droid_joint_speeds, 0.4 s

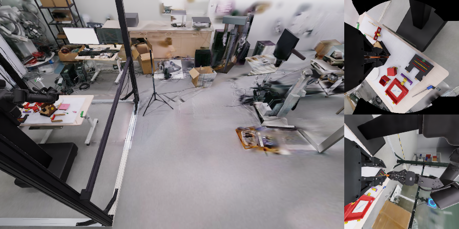R joints -45 -32 67 -80 -29 -20 74, 314 65 263, -52 79 -33, 79 59 17, 29. L joints -71 62 -87 -134 -65 -64 -49, 266 165 210, 15 -15 -98, 79 61 3, 7. Camera -1253 -1711 1713, 67 -1 -74, -2 -100 0

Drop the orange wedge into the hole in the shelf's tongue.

[0.23, 0.00, -0.17, -0.07, -0.17, 0.03, -0.06, 0.78, -0.25, -0.02, 0.17, -0.16, 0.08, -0.29, 0.18, 1.00]
